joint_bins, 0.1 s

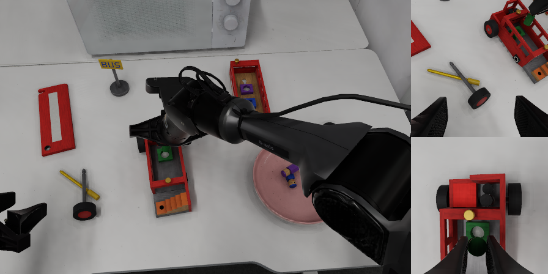R joints 41 114 -82 -8 38 42, 372 -5 111, 35 23 -91, 11 -97 -20, 16. L joints 3 48 -18 -53 36 65, 216 224 178, 63 -40 -67, -42 -90 15, 59. Camera 0 -54 693, 53 -4 -85, -7 -100 0

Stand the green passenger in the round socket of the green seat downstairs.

128 129 130 127 125 129 25 128 128 128 128 128 128 153
